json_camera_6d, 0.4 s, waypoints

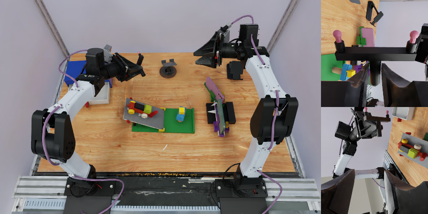R 141 -193 856, -93 -12 34, 25 46 85, 44. L -91 -158 926, 71 -36 60, 34 -57 -74, 16. Camera 958, -2 -52 -85
{"right": {"position": [0.141, -0.193, 0.856], "rotation": [0.258, -0.882, 0.395, 0.248, 0.456, 0.855], "gripper": 0.044}, "left": {"position": [-0.091, -0.158, 0.926], "rotation": [-0.618, -0.733, 0.284, 0.340, -0.575, -0.745], "gripper": 0.016}}

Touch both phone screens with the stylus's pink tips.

{"right": {"position": [0.141, -0.193, 0.856], "rotation": [0.258, -0.882, 0.395, 0.248, 0.456, 0.855], "gripper": 0.044}, "left": {"position": [-0.035, -0.187, 0.869], "rotation": [-0.684, -0.643, 0.343, 0.025, -0.492, -0.870], "gripper": 0.000}}
